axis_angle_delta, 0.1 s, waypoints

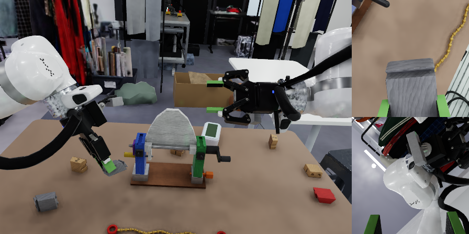R 453 -88 337, 9 99 -9, -70 0 -71, 64. L 393 169 149, -17 -48 -86, -73 -52 44, 44. Camera -115 16 593, 87 -3 -49, -1 -100 6

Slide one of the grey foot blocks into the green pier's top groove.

right position: 0.0 0.0 0.0; rotation: 0.84 -0.44 0.33 0.1
left position: -1.3 -2.8 3.5; rotation: -0.36 0.72 0.59 18.2; gripper: 0.4
